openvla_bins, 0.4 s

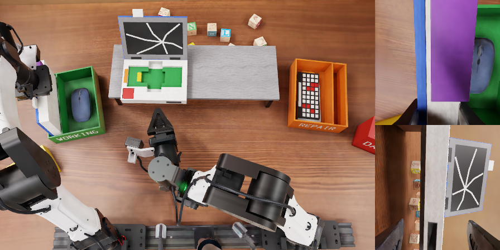R -75 -21 843, -19 -90 40, -6 -40 -91, 56. L -387 -89 829, -8 13 99, 98 -19 10, 31. Camera 902, -2 -31 -95

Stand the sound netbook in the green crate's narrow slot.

128 128 128 128 128 128 151 126 132 137 127 135 127 0
